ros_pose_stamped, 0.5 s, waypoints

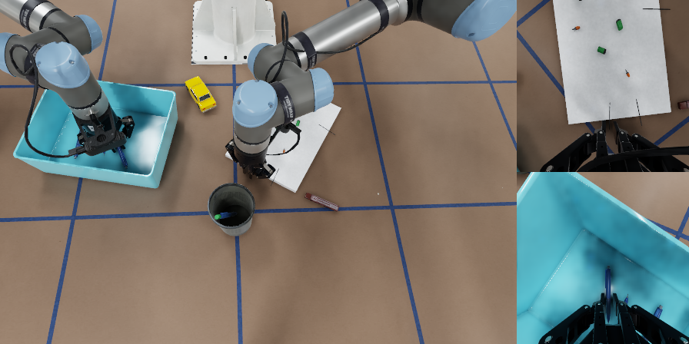R 408 -317 18, 0 0 -100, 39 -92 0, 22. L 497 26 20, 0 0 -100, 65 76 0, 20. Camera 847 -9 802, -41 7 -91, 6 100 5
right_pose: {position: {x: 0.4084, y: -0.3166, z: 0.0175}, orientation: {x: 0.980, y: 0.198, z: -0.001, w: 0.002}}
right_gripper: {position: 0.0219}
left_pose: {position: {x: 0.4965, y: 0.0256, z: 0.0196}, orientation: {x: -0.348, y: -0.938, z: 0.001, w: 0.002}}
left_gripper: {position: 0.0196}

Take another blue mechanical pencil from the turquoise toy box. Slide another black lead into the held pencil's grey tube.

right_pose: {position: {x: 0.4082, y: -0.3161, z: 0.0174}, orientation: {x: 0.979, y: 0.205, z: 0.002, w: -0.001}}
right_gripper: {position: 0.0003}
left_pose: {position: {x: 0.4966, y: 0.0255, z: 0.0199}, orientation: {x: -0.348, y: -0.937, z: 0.001, w: 0.001}}
left_gripper: {position: 0.0000}
